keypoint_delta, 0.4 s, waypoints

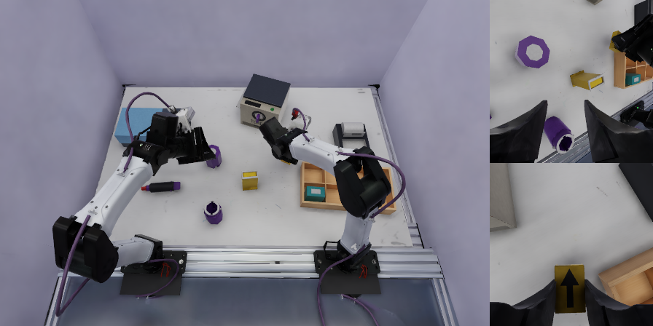R 155 896 516, 36 74 57, 87 -4 -50, 38. L -129 780 441, 50 69 52, 85 -50 -16, 52. Camera 957, -1 88 47, 100 1 0

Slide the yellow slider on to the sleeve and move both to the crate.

R518485478463493502403497555 L500544496546449464563450525
